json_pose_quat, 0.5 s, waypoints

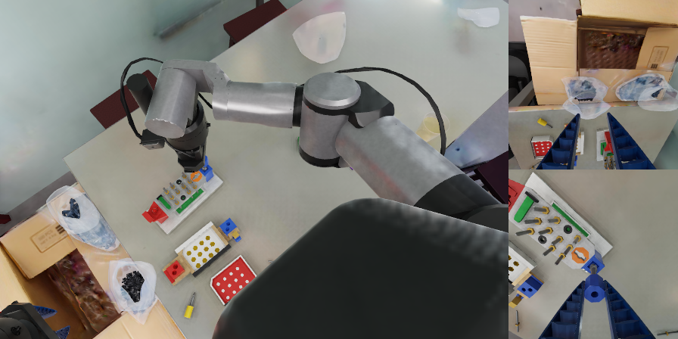R 468 -108 130, -1 -1 -100, 76 -65 0, 24. L 350 311 190, 15 -5 -99, 99 9 14, 35. Camera 142 -1 886, 28 -23 -93, -64 -76 0
{"right": {"position": [0.468, -0.108, 0.130], "rotation": [0.002, 0.910, 0.416, -0.005], "gripper": 0.024}, "left": {"position": [0.350, 0.311, 0.190], "rotation": [0.070, 0.672, 0.736, 0.033], "gripper": 0.035}}

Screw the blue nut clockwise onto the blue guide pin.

{"right": {"position": [0.469, -0.105, 0.127], "rotation": [0.001, 0.906, 0.424, -0.005], "gripper": 0.011}, "left": {"gripper": 0.034}}
